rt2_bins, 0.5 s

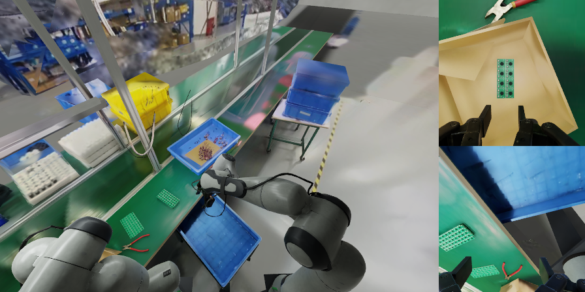R 401 135 381, -20 43 -88, -91 -42 0, 88. L 87 658 212, 11 -13 -99, -58 -82 4, 40. Camera -50 46 1326, 68 -2 -73, -3 -100 1

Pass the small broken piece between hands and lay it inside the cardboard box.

0 128 128 128 128 128 128 0 129 128 179 128 127 128 23
